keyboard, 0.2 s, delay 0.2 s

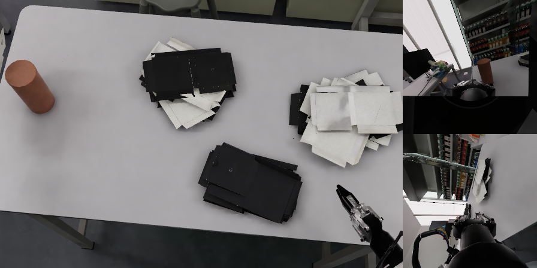R 302 1003 258, -47 22 85, 21 97 -13, 25. L -490 981 421, -7 37 93, 95 31 -5, 1. Camera 1117, 0 93 36, 100 0 0

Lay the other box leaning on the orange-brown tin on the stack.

R> a1 x1 L> d6 r24 s1 i2 e5 j3 x1
